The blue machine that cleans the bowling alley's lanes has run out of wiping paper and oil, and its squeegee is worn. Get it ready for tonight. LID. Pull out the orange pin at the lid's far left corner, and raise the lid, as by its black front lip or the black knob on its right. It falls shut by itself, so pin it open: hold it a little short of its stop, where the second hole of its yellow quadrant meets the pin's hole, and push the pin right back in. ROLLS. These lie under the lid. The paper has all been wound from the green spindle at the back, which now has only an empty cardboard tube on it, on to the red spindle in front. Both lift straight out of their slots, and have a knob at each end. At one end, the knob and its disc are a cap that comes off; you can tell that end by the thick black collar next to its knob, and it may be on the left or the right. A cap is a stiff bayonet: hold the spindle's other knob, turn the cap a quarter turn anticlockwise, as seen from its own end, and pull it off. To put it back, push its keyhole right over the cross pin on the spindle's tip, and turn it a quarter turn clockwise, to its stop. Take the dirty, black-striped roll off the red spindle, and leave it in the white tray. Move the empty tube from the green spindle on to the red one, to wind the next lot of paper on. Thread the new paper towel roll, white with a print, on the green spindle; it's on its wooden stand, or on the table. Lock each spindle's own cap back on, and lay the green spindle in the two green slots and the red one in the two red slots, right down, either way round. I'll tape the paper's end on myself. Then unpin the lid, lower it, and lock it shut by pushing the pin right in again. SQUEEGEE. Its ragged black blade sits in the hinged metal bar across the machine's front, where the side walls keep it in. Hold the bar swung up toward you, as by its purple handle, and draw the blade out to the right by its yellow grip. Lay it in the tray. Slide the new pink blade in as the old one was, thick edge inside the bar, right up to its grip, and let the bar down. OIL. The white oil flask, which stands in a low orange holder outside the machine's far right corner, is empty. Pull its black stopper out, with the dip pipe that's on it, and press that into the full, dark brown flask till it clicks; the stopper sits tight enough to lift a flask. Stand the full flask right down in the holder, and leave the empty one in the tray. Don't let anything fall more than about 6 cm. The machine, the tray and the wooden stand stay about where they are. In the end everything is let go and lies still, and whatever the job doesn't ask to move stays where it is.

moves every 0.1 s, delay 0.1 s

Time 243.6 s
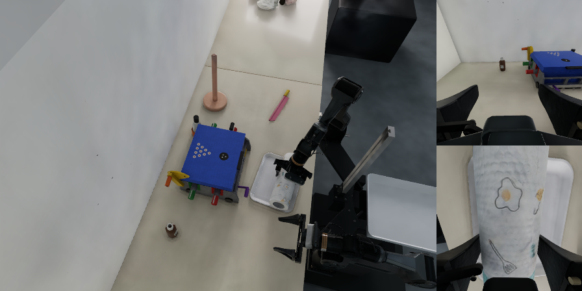C558 R575803399483598494408487538097 L552763328405522524525501597100

hold
hold
hold
hold
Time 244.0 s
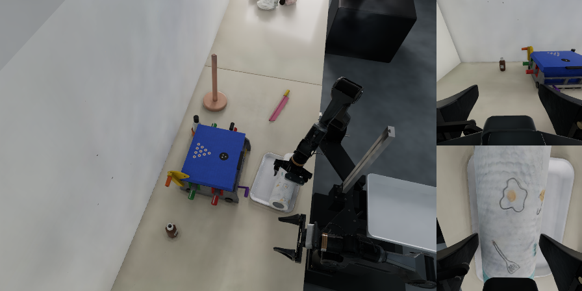C558 R575803399483598494408487538098 L552763328405522524525501597100

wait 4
R503486501 L496494502503499496460
R506471503 L493487503506498492460
R506470503 L493485503506498492460
R504463504499503499500 L489482504507498492478
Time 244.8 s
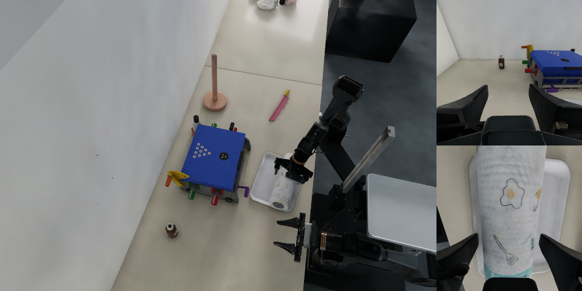C558 R576798400483598494408487538098 L551760328407527524524496597054

R503458506497507499500 L486484505507498490491
R501458506496508500500 L485485505507498490500
R498464508493513499460 L480483508510497489500
R494471511491519498460 L474482511512496488500
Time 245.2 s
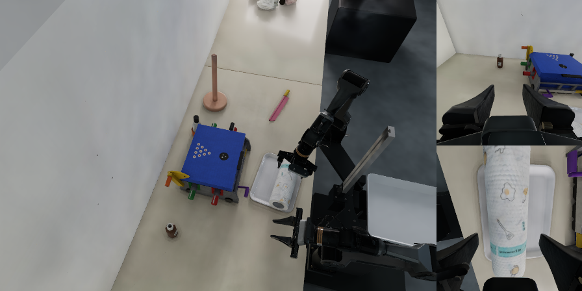C558 R577787402484598493411489544085 L547755330410535525522488597045

R490476512489523498460 L468483514514495486500
R488478511488524499479 L465484515515494487500
R487480511488524499492 L462488517515494488500
R488482511488523499500 L460491517514494489500
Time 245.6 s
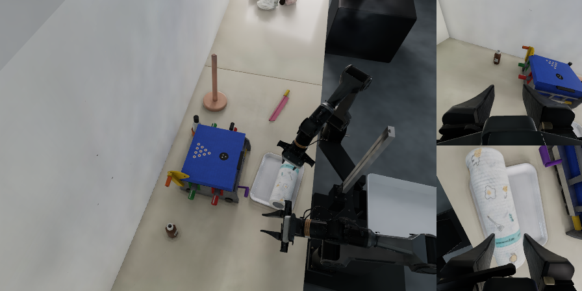C558 R574782405483598487422495563045 L538752334415546526514472595045

R487485512488524499500 L458493519515494490500
R486487513488524499500 L458494520515494490500
R485488513489524499500 L458497521517493491500
R484488513489524499500 L458499522517492491500
